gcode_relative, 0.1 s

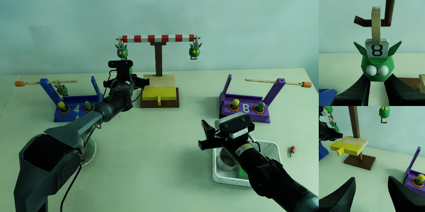R 331 -166 218, 87 33 -38, 35 -93 0, 53. L 569 118 156, 85 5 -52, 5 -100 -2, 23. Camera 16 -12 766, 56 1 -83, 0 -100 -2

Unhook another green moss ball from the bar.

T1 G91 G1 X0.0 Y0.0 Z0.0 A0.0 B0.0 C0.0 S54.4
T2 G91 G1 X0.0 Y3.8 Z0.7 A0.0 B0.0 C0.0 S14.6
